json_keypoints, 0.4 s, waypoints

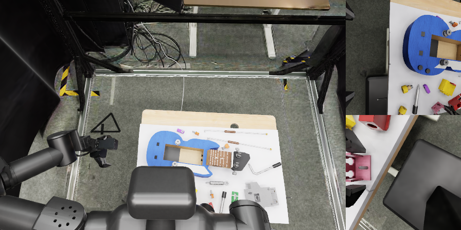R 38 -72 29, 17 11 -98, -50 87 1, 55. L 300 260 191, 0 -42 -91, -100 0 0, 107. Camera 59 -16 1364, 36 -1 -93, 3 -100 2
{"right": {"points": [16.6, -85.3, 146.3, 56.4, -104.8, 28.7, 18.7, -39.9, 29.1]}, "left": {"points": [300.0, 310.5, 299.7, 236.5, 259.5, 191.2, 363.1, 259.9, 190.8]}}

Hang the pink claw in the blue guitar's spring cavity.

{"right": {"points": [50.5, -68.9, 152.1, 67.5, -99.7, 32.0, 32.5, -37.8, 32.3]}, "left": {"points": [299.9, 310.5, 299.7, 236.5, 259.4, 191.2, 363.1, 259.9, 190.9]}}
